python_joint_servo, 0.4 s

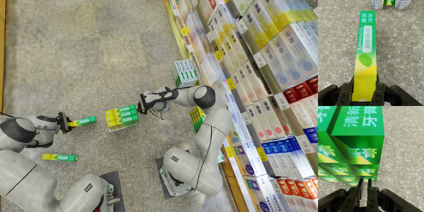R joints 134 -80 -145 -112 -12 165 -112, 478 -111 78, -3 64 -77, 100 5 0, 12. L joints 37 66 -10 -104 -34 155 150, 483 394 65, 5 -43 -90, -100 -8 -2, 38. Camera 101 -24 1317, 28 -21 -94, -26 -96 13
right.servo_j([2.343, -1.396, -2.533, -1.959, -0.209, 2.876, -1.950])
right.gripper.move(0.012)
left.servo_j([0.641, 1.146, -0.175, -1.821, -0.595, 2.713, 2.622])
left.gripper.move(0.038)

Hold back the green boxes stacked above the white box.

right.servo_j([2.347, -1.394, -2.534, -1.963, -0.213, 2.897, -1.923])
left.servo_j([0.594, 1.077, -0.200, -1.956, -0.536, 2.812, 2.546])
left.gripper.move(0.000)
